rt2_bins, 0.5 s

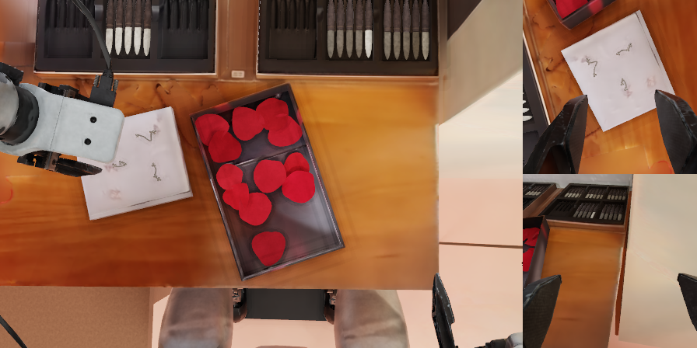R 119 -199 121, 94 15 -31, 15 -99 -2, 82. L 248 196 114, -8 -37 -93, -98 20 1, 45. Camera 160 8 709, 10 3 -99, 2 -100 -2

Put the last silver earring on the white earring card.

1 128 128 128 128 128 128 0 128 128 128 128 128 128 115
